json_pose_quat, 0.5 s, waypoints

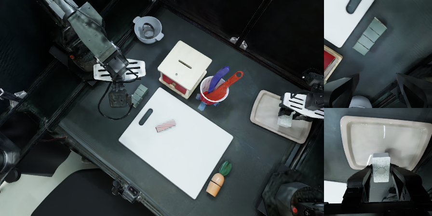R 239 -294 67, -2 -2 -100, 28 -96 2, 36. L -2 243 136, 11 10 -99, -65 76 0, 59. Camera -126 -11 703, 18 15 -97, 59 -80 -2
{"right": {"position": [0.239, -0.294, 0.067], "rotation": [0.009, 0.990, 0.143, -0.009], "gripper": 0.036}, "left": {"position": [-0.002, 0.243, 0.136], "rotation": [0.070, -0.344, 0.936, 0.025], "gripper": 0.059}}

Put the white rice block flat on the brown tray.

{"right": {"position": [0.256, -0.305, 0.055], "rotation": [0.009, 0.994, 0.107, -0.010], "gripper": 0.000}, "left": {"gripper": 0.060}}
